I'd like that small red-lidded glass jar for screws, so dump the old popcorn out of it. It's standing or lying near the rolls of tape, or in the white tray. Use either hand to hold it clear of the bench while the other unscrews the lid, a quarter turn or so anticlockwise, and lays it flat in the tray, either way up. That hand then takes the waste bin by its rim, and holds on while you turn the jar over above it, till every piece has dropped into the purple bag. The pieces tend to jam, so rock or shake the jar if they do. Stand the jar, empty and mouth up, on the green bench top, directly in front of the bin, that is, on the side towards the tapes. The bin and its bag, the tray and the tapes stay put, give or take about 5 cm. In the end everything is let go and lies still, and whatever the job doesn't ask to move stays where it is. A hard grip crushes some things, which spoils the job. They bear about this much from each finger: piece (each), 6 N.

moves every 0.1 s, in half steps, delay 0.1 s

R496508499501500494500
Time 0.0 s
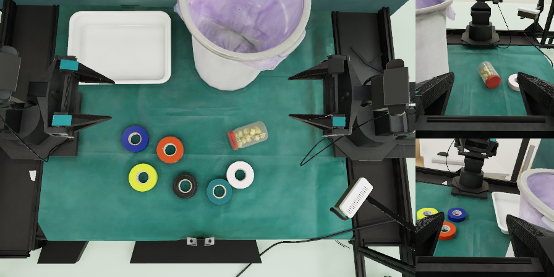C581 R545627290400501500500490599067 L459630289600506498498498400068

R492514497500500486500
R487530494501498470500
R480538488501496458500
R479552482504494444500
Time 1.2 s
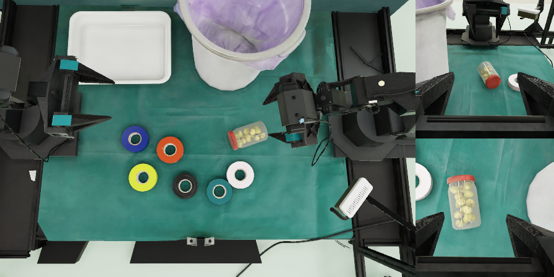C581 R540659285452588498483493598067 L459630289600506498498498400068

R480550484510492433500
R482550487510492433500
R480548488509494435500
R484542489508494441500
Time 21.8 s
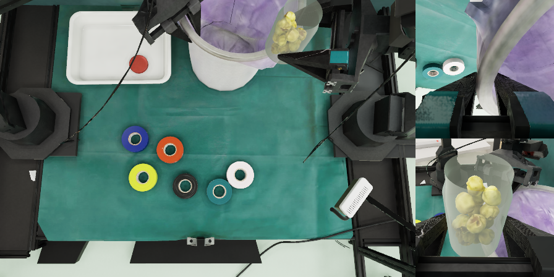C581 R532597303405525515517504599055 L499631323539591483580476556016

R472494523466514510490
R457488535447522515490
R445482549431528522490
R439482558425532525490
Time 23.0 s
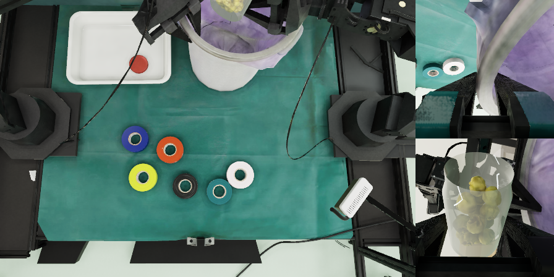C581 R512598324407519530518598494055 L499631323539591483580476555016

R499474516420518537490
R502474523421520535490
R508468534422522537490
R513464543424524538490
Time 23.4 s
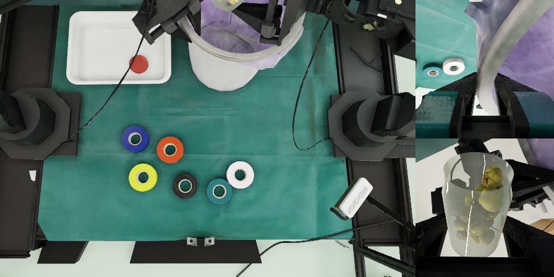C581 R512597328407517533494581442055 L499631323539591483580476555016

R516462549424526540490
R517464552424526540490
R518464548435524537490
R519468542441520534490
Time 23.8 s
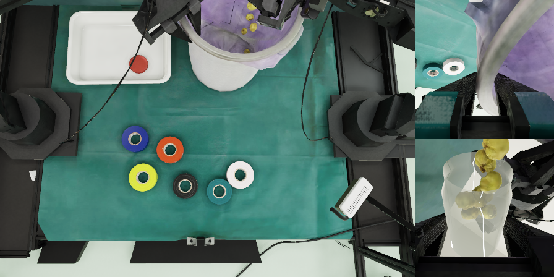C581 R515594337410515541467538414055 L499631323539591483580476555016

R515472529461514526490
R511474518474510520490
R505478507490504512490
R504480501499502506490
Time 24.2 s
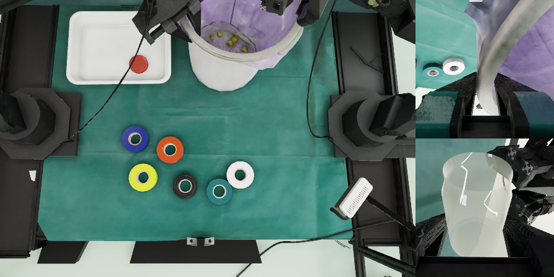C581 R517593342412514545457515411055 L499631323539591483580476555016

R502480498
R502480498
R501480496
R501482496
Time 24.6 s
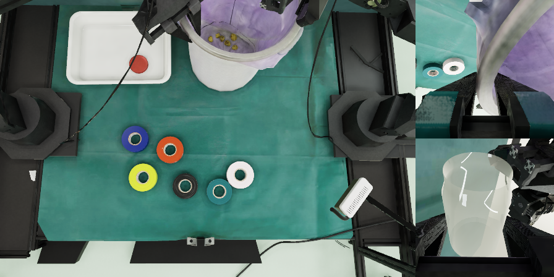C581 R517592342412514545456515411055 L499631323539591483580476555016

R502486498
R503490496
R500492498
R503492496
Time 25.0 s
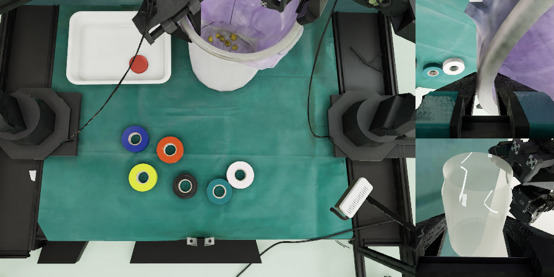C581 R517591342412513545456515411055 L499631323539591483580476555016

R503494496
hold
hold
hold
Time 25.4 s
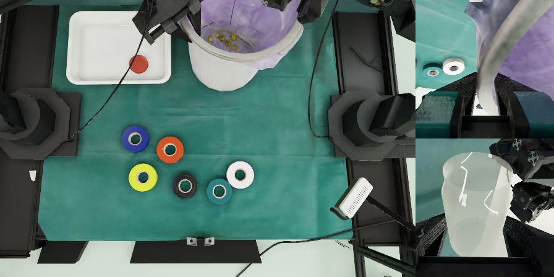C581 R517590342412512546456515411055 L499631323539591483580476555016

hold
R499500492509496495490 L500500500500500500540
R498502486518494491490 L500500500500500500540
R499506469540488479490 L500500502500500500540
R502510456561482466490 L500502500500500500523
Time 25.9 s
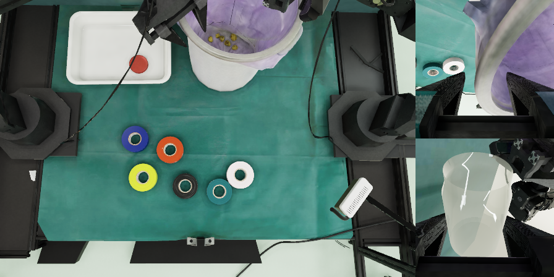C581 R517589340411511544460528413055 L499631323539590483580476555058

R504516442581476457490 L500502500500500500509
R505518436589472453490
R508522432593470453490 L498496502
R510524433597470454490 L496490501
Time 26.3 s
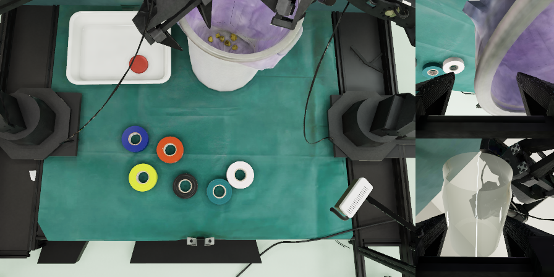C581 R518589329408514536488580440055 L499631323539590483580476555066

R511524435599470458490 L487474504
R513526435601468459490 L481460507
R514534433598466462490 L464448506
R514540429596464464490 L455444502
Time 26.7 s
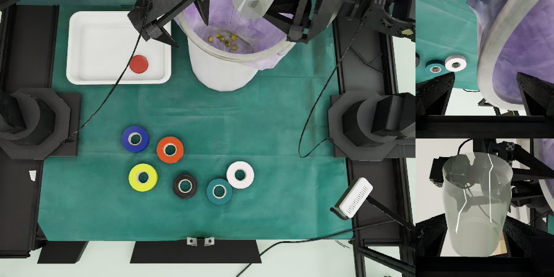C581 R521591317405516527517599502055 L496626323539590482580476555066

R512560419584462470490 L431446486
R512578409574460474490 L417450473
R511604402565458477490 L411466464
R511620402560458482490 L413480462
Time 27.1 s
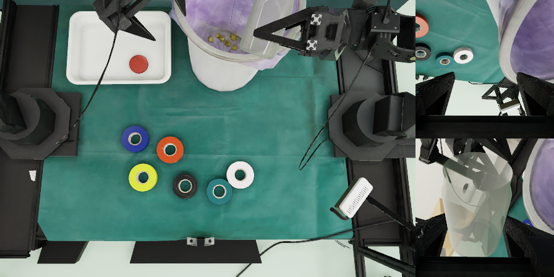C581 R524601301403521512524581554055 L483615318541590483580474554066

R504638418561462486490 L436494473
R500648429563464491490 L456500482
R492658452562472493490 L479512492497498506500
R489664468562480497490 L490514498497498506500
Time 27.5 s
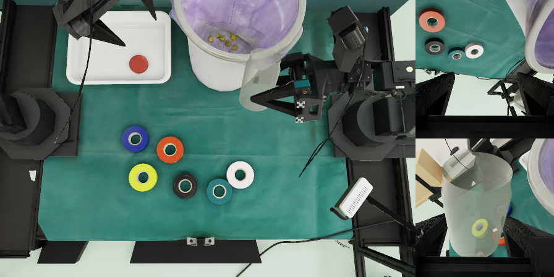C581 R524623288403523499511552585055 L474611314542589484580473554066

R485668491555490497490 L497516504497498506500
R483668505549498498490 L500518502497498506500
R484666520541504495490 L500516502497498506500
R485662526538508494490 L499516504497498506500
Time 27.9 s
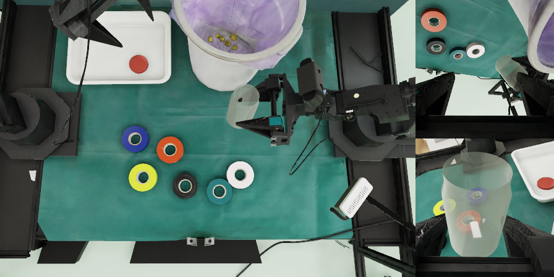C581 R520650288403523502507521598055 L474612314541590483580473554066

R491658527530510493490 L499512504
R497652526525510494490 L501512504
R507638519517506495490 L502510502
R512626512511504494490 L502506502
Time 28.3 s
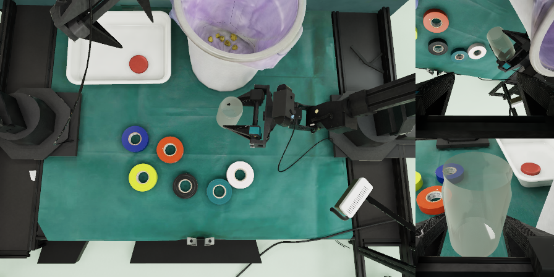C581 R517675292403523511513505599055 L474613314540590483580475555066

R513598506507502495490
R511572504
R512544502
R512528502
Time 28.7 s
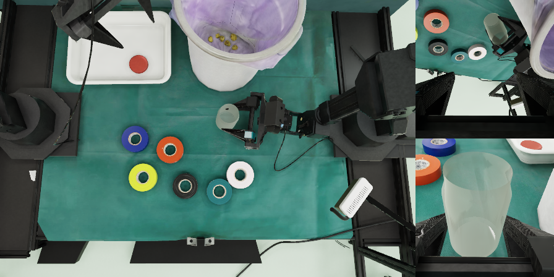C581 R517688293404524513514501599055 L474613314539590483580476555066

R510518502
R510512502
R510510502
R510508502
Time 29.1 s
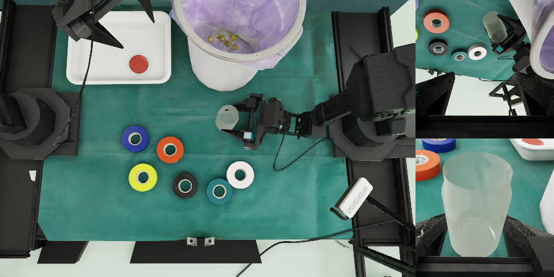C581 R517689293404523513513501599055 L474613314539590483580476555066

R510508502498502498514
R512508502498502498513
R510506500500500498511
R508506499
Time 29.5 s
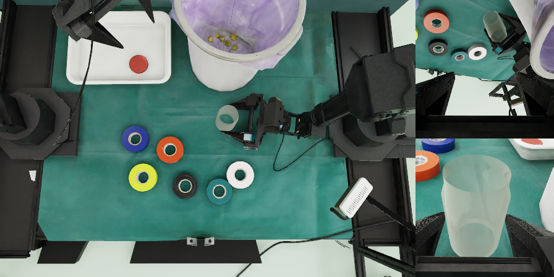C581 R518689293404523513514502599066 L474613314539590483580476555066

R508506499
R504504501
hold
hold
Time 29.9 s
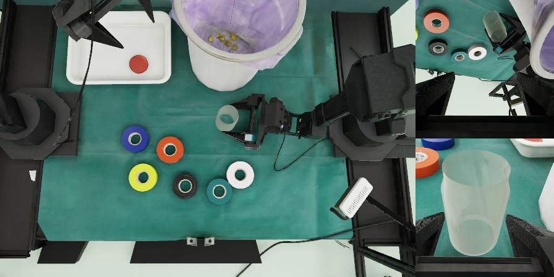C581 R518690293404524513514501599066 L474613314539590483580476555066

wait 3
R508498499
R516496499
R538488494
R555480489
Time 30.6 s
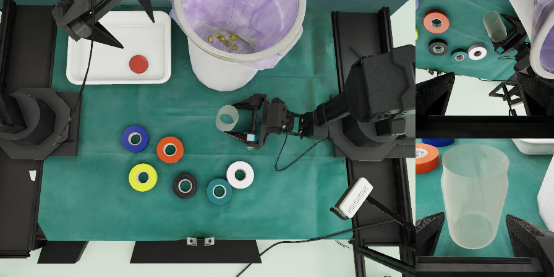C581 R522690293404525513514500599066 L474613314539590483580476555066

R562460482498496502500
R560448480495492503500
R549436476493486503500
R539430472494480501500
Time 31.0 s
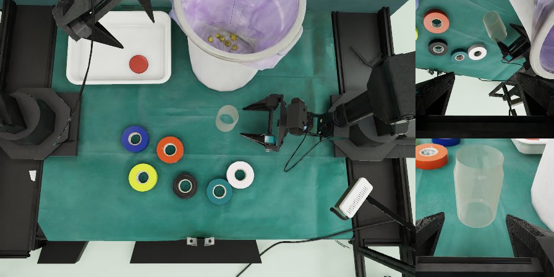C581 R532683290403525509510502600067 L474613314539590483580476555066

R529432475498478500500
R525440482502480500500
R518456491504488501500
R510472492504490501500
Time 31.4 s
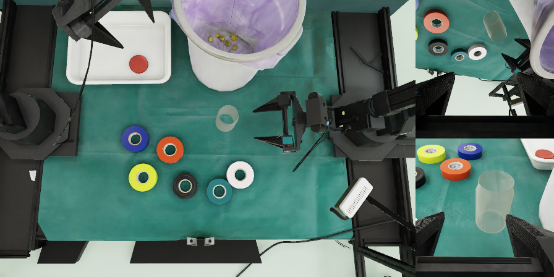C581 R537672285403524497497503600067 L474613314539590483580476555066

R503488494504496499500
R500494502
hold
hold
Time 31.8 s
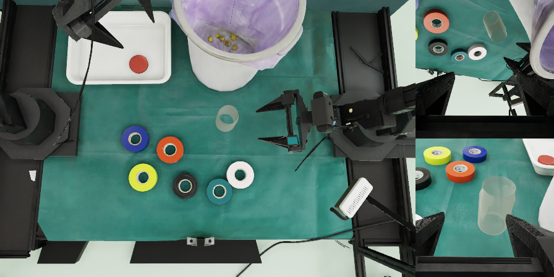C581 R538670285403525495495502600067 L474613314539590483580476555066

R496498501
hold
hold
hold
hold
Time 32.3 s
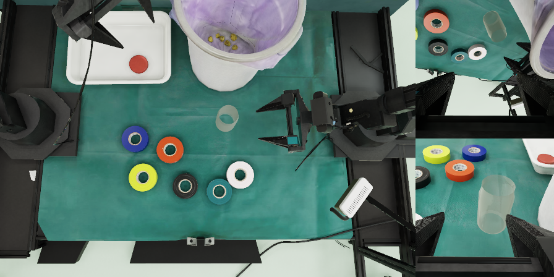C581 R538670285403525495496501600067 L474613314539590483580476555066

hold
hold
hold
hold
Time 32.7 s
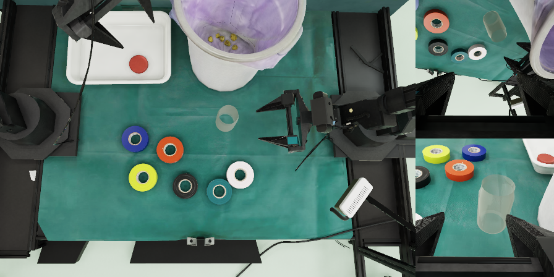C581 R538670285403525495496501600067 L474613314539590483580476555066

hold
hold
hold
hold
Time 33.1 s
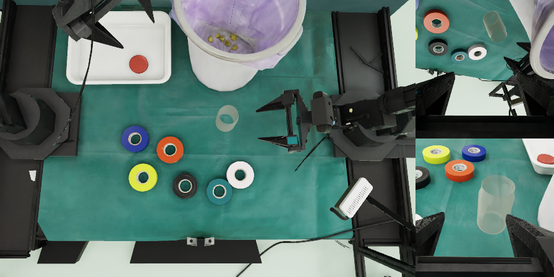C581 R538670285403525495496501600067 L474613314539590483580476555066

hold
hold
hold
hold
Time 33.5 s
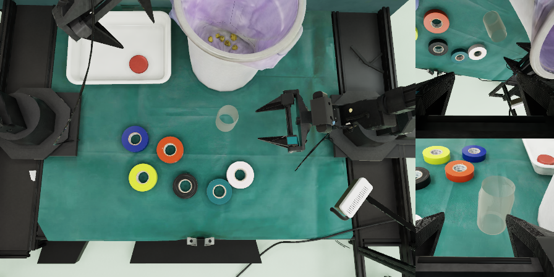C581 R538670285403525495496501600067 L474613314539590483580476555066

done
